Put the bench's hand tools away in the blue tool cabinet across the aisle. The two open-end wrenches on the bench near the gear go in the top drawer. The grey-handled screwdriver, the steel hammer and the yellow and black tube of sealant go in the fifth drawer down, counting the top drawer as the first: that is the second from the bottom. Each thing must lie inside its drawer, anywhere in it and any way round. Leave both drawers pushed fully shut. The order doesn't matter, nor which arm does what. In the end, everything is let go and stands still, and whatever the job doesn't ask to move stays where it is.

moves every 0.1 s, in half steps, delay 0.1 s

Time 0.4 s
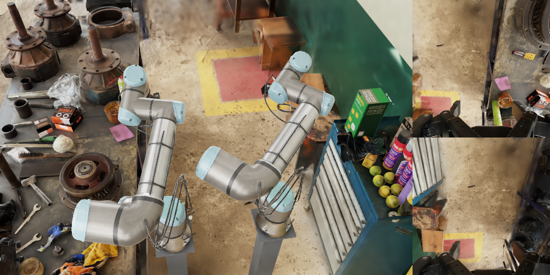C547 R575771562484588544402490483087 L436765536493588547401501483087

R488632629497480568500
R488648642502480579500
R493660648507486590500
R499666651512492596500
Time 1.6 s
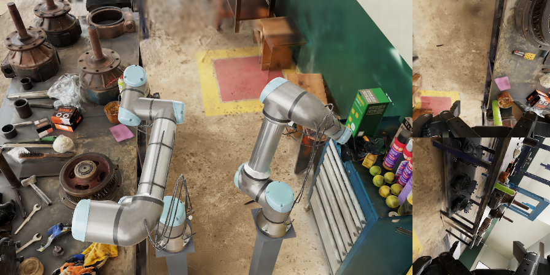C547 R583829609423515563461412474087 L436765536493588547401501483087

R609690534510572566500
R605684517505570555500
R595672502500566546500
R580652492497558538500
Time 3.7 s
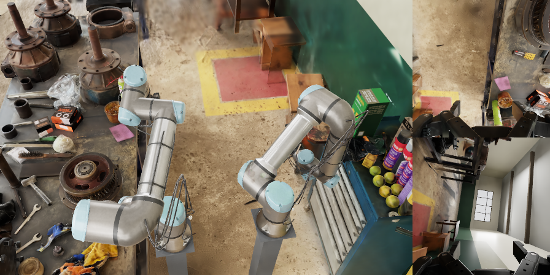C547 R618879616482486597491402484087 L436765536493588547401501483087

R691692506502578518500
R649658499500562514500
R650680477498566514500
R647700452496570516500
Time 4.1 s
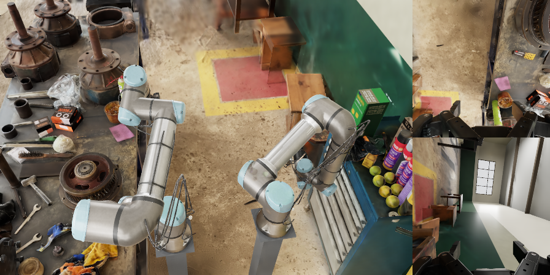C547 R636897616508485599493401486087 L436765536493588547401501483087

R615662454497556512500
R618690430494564513500
R610708407492568513500
R585668420493554509500
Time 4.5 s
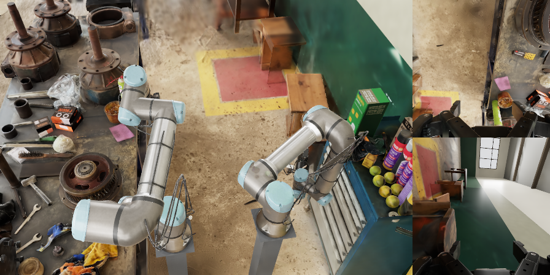C547 R651919610534488593496401489087 L436765536493588547401501483087

R579686399491558509500
R567690381489560509500
R559696366487562508500
R546688361485560508500
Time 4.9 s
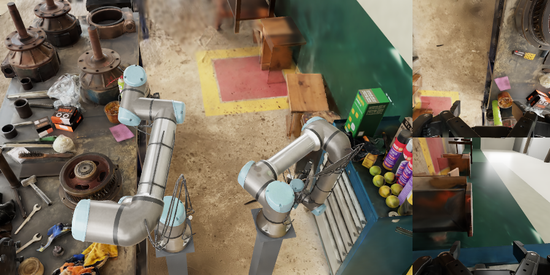C547 R661941597557493582498400494087 L436765536493588547401501483087

R532662373487550506500
R519622400489538505500
R508578435494524503500
R505544460496514501500
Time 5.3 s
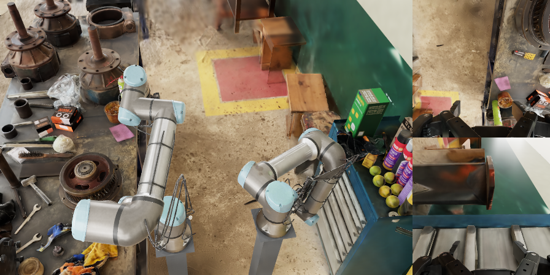C547 R665961582573499569500400499087 L436765536493588547401501483087

R502522480498506502500
R501510492
R502504498
hold
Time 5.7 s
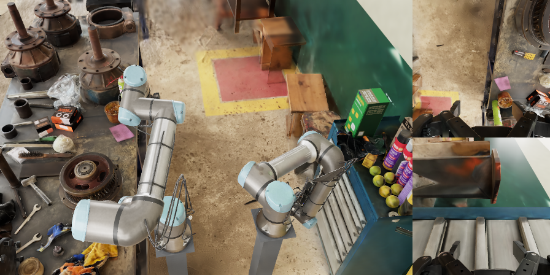C547 R665962580574500567500400500087 L436765536493588547401501483087

hold
hold
hold
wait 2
R503502504500500498460
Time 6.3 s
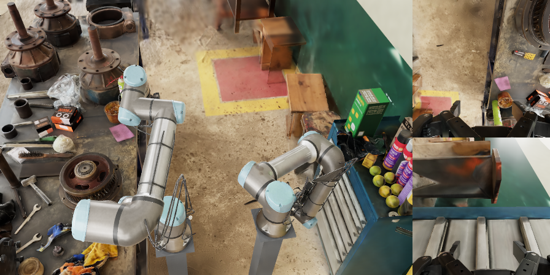C547 R665963581574501567501400500087 L436765536493588547401501483087

R507504507500500498460
R511508511500500500460
R512512514
R514514514500500500460
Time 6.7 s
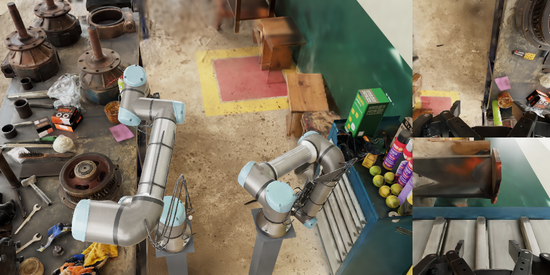C547 R666963582574500567500400500062 L436765536493588547401501483087

R514514514500500500474
R511510511500500500487
R511508511500500500489
R511506511
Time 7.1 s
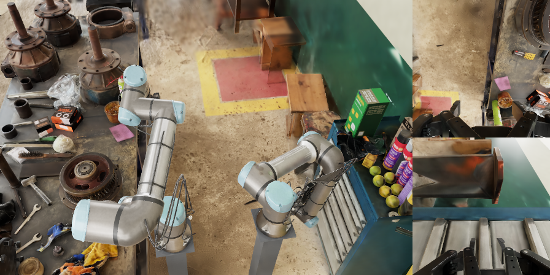C547 R668964583574500568500400500036 L436765536493588547401501483087

R511506509
R509504507
R509504507
R507502507
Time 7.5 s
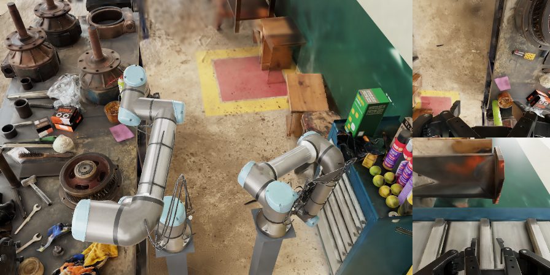C547 R669965585574500568500400500036 L436765536493588547401501483087

R507502507
R507500507
R507500507
R507498507
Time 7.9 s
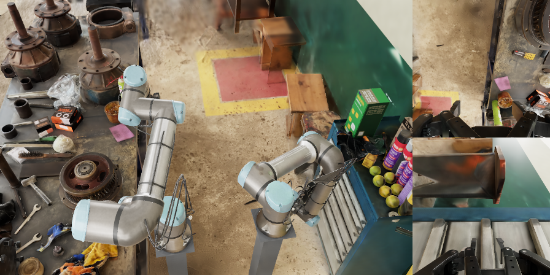C547 R670965585574500568500400500036 L436765536493588547401501483087

R507498507
R507498507
R507498507
R507498507
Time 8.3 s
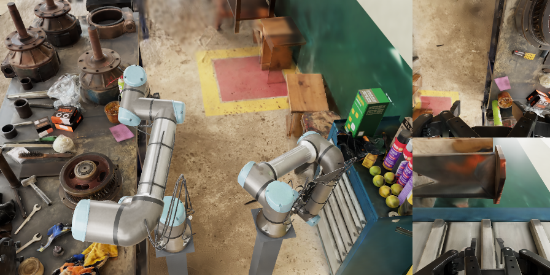C547 R671965586574500568500400500036 L436765536493588547401501483087

R507498507
R507496507
R507496505
R507496505
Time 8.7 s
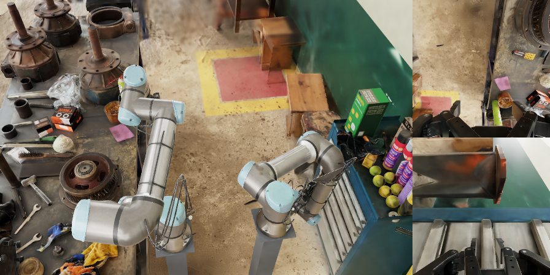C547 R671965587574500568500400500036 L436765536493588547401501483087

R507498505
R507498505
R507498505
R505498505
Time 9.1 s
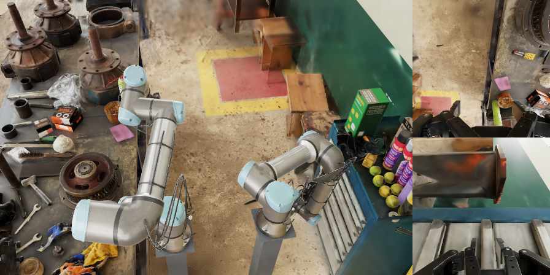C547 R672965587574500568500400500036 L436765536493588547401501483087

R505498505
R504498502
R504496502
R502496502
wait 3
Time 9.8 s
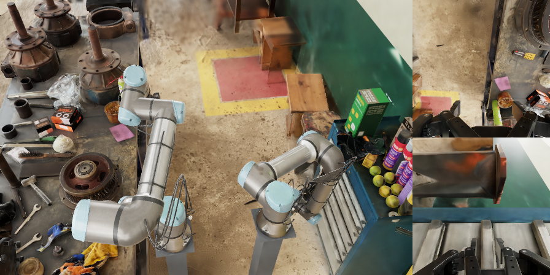C547 R673965588574500568500400500036 L436765536493588547401501483087

hold
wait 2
R500502498500500500464
R500502500500500500464
R500502500500500500464
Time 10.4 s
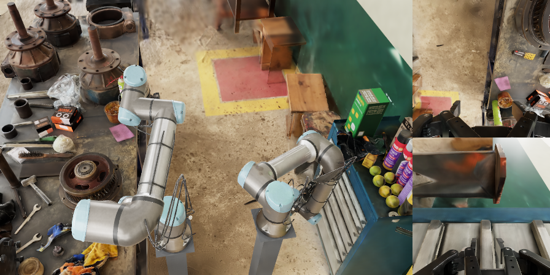C547 R673965588574500567500400500036 L436765536493588547401501483087

hold
R500502500500500500475
R500502498500500500479
R500502498500500500478
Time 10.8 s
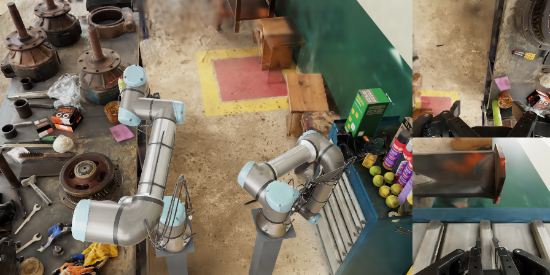C547 R673965588574500567500400500021 L436765536493588547401501483087

R500502498500500500478
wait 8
R498502500
R496502500
R490502499
R486502498
R480502498
R474502497
R470502496
R464502496
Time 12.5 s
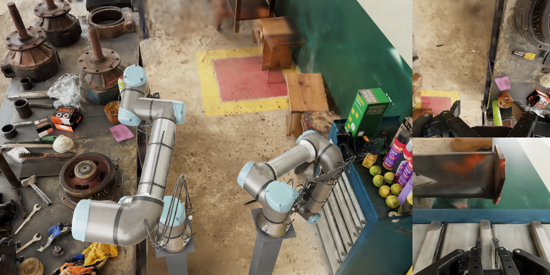C547 R670965588574500567500400500021 L436765536493588547401501483087

R460502495
R454502496
R450502496
R448502495
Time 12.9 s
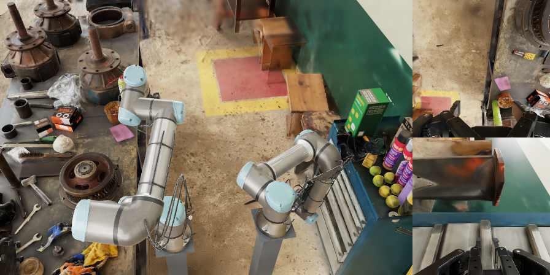C547 R666965587574500567500400500021 L436765536493588547401501483087

R448502495
R446502495
R446502495
R446502495
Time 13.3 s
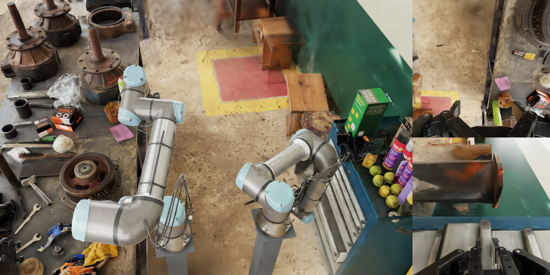C547 R660965587574500567500400500021 L436765536493588547401501483087

R456502495
R456502495
R456502495
R452502496
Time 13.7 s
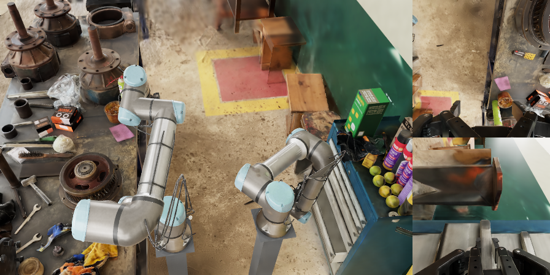C547 R655965586574500567500400500021 L436765536493588547401501483087

R450502496
R448502495
R446502495
R446502495
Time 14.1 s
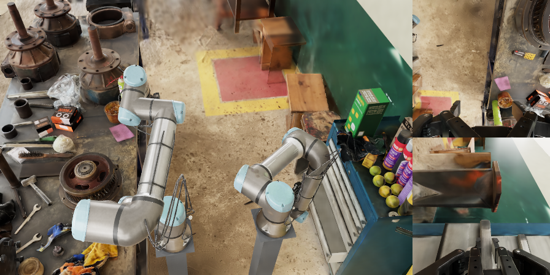C547 R649965586574500567500400500021 L436765536493588547401501483087

R446502495
R456502495
R456502495
R456502495
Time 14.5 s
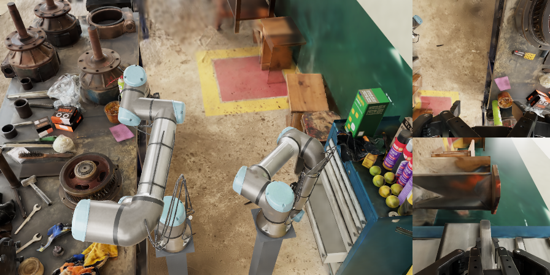C547 R644965586574500567500400500021 L436765536493588547401501483087

R452502496
R450502496
R448502495
R446502495
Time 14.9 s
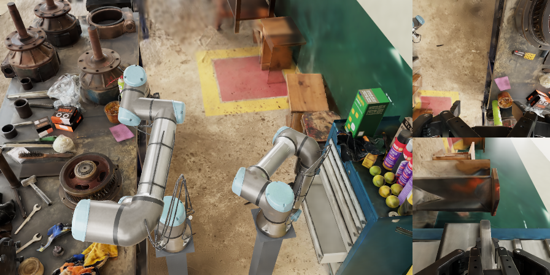C547 R639965585574500567500400500021 L436765536493588547401501483087

R446500495
R446500495
R456500495
R456500495
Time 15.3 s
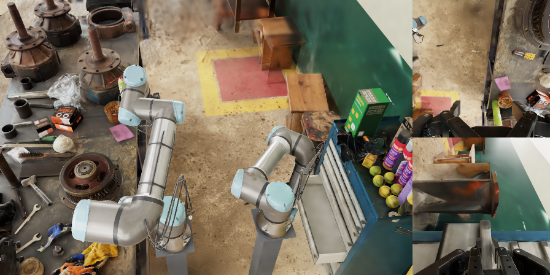C547 R633965585574500567500400500021 L436765536493588547401501483087

R456500495
R454500494
R452500496
R450500496
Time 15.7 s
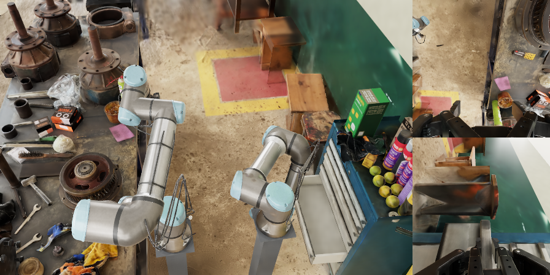C547 R628965584574500567500400500021 L436765536493588547401501483087

R448500495
R448500495
R448500495
R458500495
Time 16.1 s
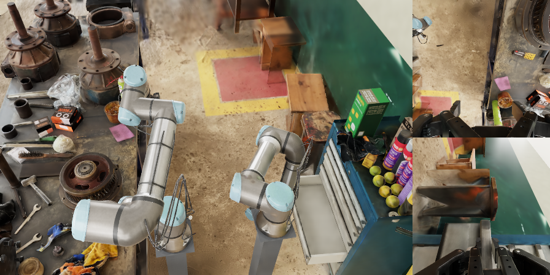C547 R622965584574500567500400500021 L436765536493588547401501483087

R458500495
R456500495
R454500494
R454500496
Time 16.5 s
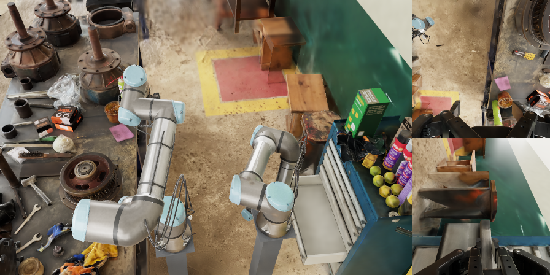C547 R617965583574500567500400500021 L436765536493588547401501483087

R456500495
R460500495
R464500496
R468500496
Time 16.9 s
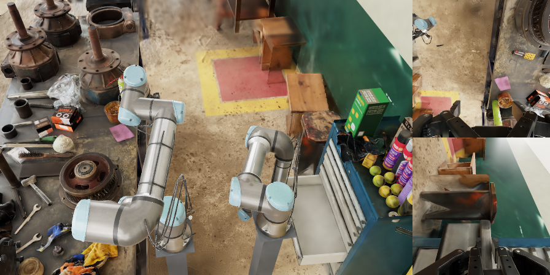C547 R612965583574500568500400500021 L436765536493588547401501483087

R470500496
R474500497
R476500497
R478500497
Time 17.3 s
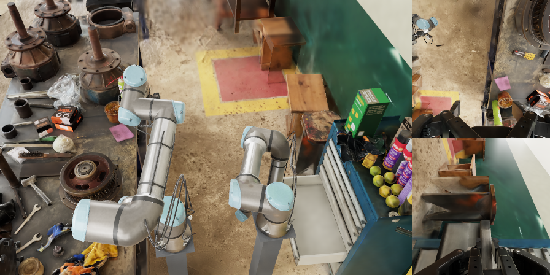C547 R609965583574500568500400500021 L436765536493588547401501483087

R482500498
R484500498
R484500498
R486500498
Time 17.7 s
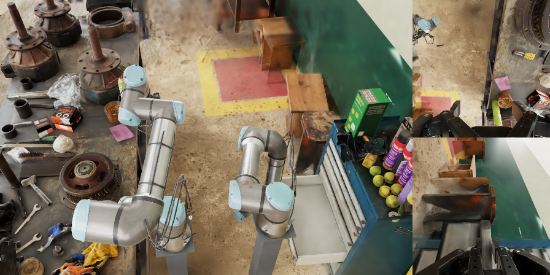C547 R606965583574500568500400500021 L436765536493588547401501483087

R488500499
R488500499
R490500499
R490500499
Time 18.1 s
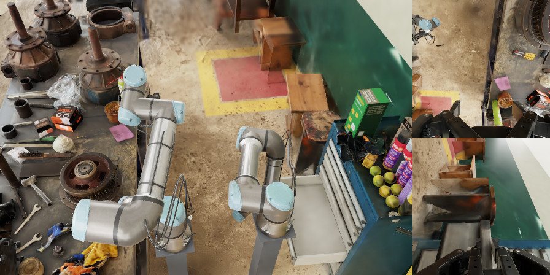C547 R605965582574500568500400500021 L436765536493588547401501483087

R492500499
R492500499
R492500499
R492500499
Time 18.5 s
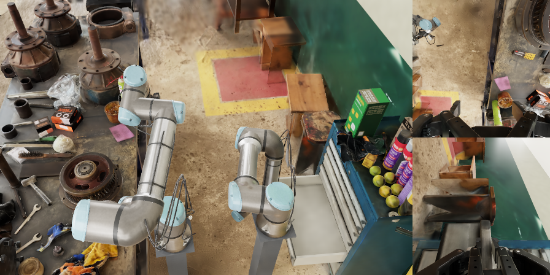C547 R604965582574500568500400500021 L436765536493588547401501483087

R492500499
R490500499
R492500497
R492500499
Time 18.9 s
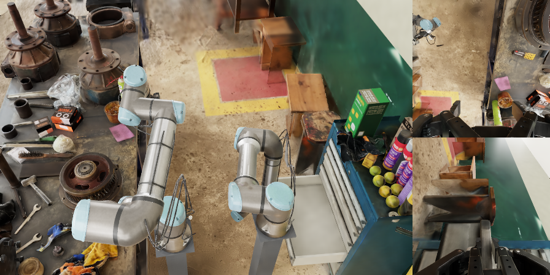C547 R603965582574500568500400500021 L436765536493588547401501483087

R494500499
R494500499
hold
hold
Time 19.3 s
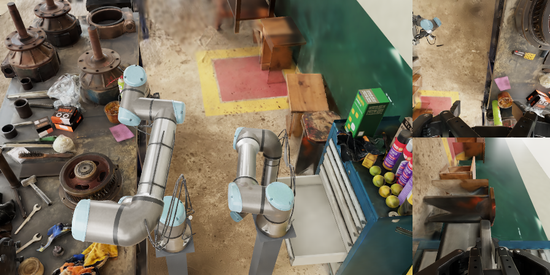C547 R602965582574500568500400500021 L436765536493588547401501483087

hold
hold
hold
R500500498498500500534
R500500498498500500534
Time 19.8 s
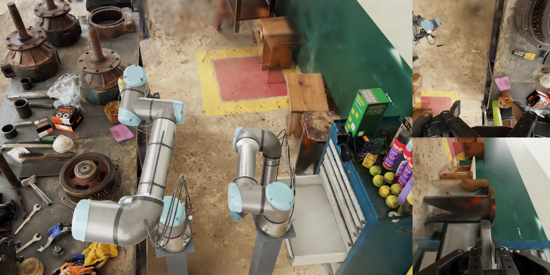C547 R602965582574500568500400500021 L437765536493588547401501483087

R500500498498500500534
R498500498500500500534
R482484500500500500529
R464468497500500500515
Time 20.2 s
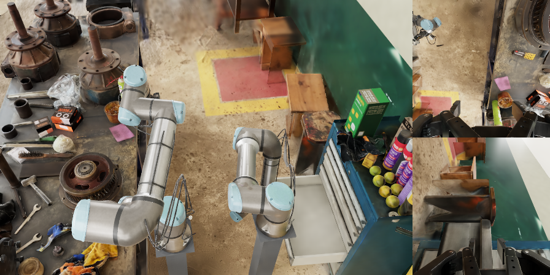C547 R602965582574500568500400500055 L437765536493588547401501483087

R458422499
R458380497
R464346497
R470322498
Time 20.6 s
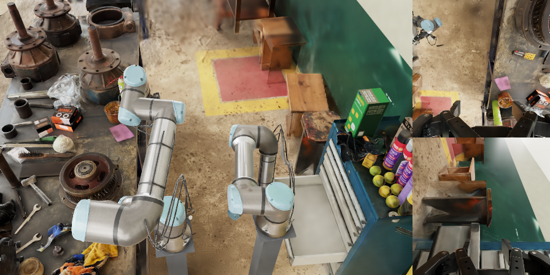C547 R597955582574500568500400501056 L437765536493588547401501483087

R478358497
R480352498508498503500
R478348497511498505500
R476332499517498508500
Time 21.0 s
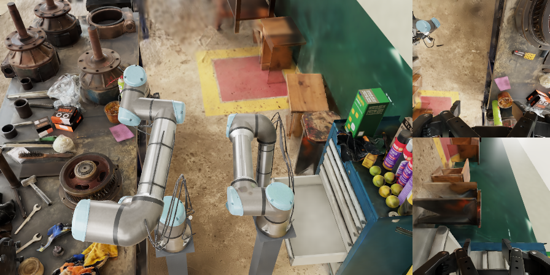C547 R594936582574500568500400499056 L437765536493588547401501483087

R472316500521498509500
R478356499517498506500
R476352499519498506500
R476348499519498506500
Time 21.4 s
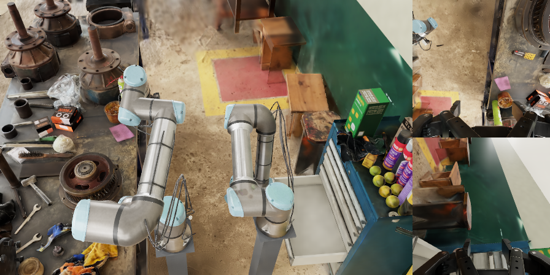C547 R591917582573497568503400492056 L437765536493588547401501483087

R474332499521498509500
R472318498523498509500
R478356499517498508500
R476352499517498508500
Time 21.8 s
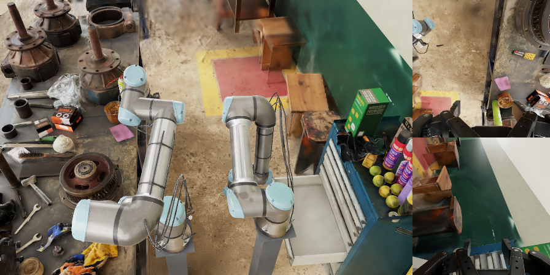C547 R588897582573493568507402484056 L437765536493588547401501483087

R476348499517498508500
R474332499521498509500
R472318498523498509500
R478358497517498506500
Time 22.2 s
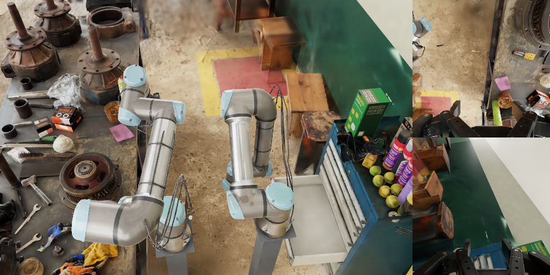C547 R585878582572491568510403476056 L437765536493588547401501483087

R476354497517498506500
R476348499517498506500
R472332498521498509500
R470318498523498509500
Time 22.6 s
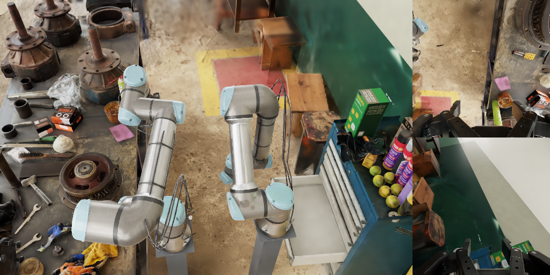C547 R583860582572488568513406469056 L437765536493588547401501483087

R476358499517498506500
R476354497517498506500
R476348497519498508500
R474332499521498509500
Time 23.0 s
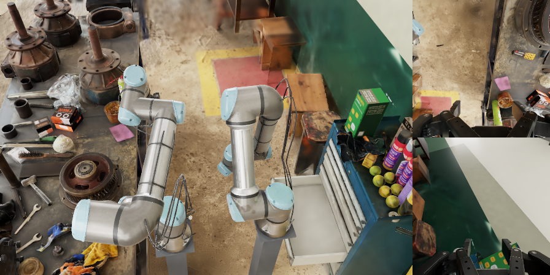C547 R579841582572484568516409462056 L437765536493588547401501483087

R472318498523498509500
R478356499517500506500
R478352499517498506500
R476346499519498508500
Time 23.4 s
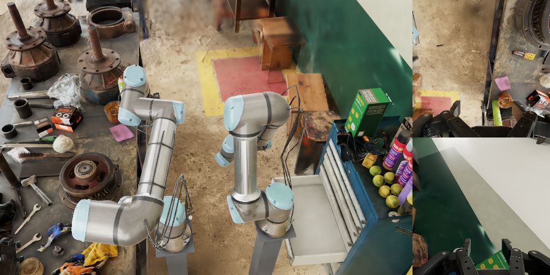C547 R577822582572481567519413455056 L437765536493588547401501483087

R474330501521498509500
R470316500523498509500
R478354499517498508500
R476350499517498508500
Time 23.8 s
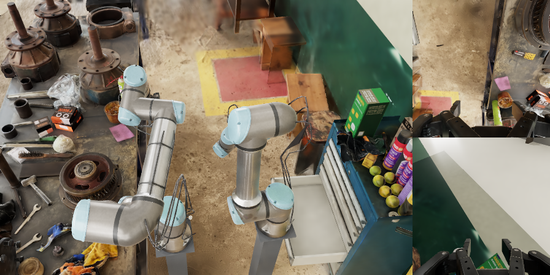C547 R573800582572478565522418447056 L437765536493588547401501483087

R476346499517498508500
R474330499521498509500
R472316498523498509500
R478354499517498506500
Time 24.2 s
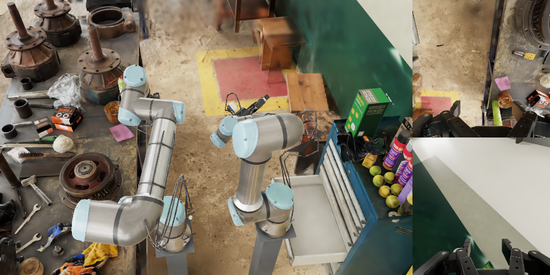C547 R571784582572475564525422442056 L437765536493588547401501483087

R476350499517498506500
R476346499519498506500
R474330499521498509500
R472316498523498509500
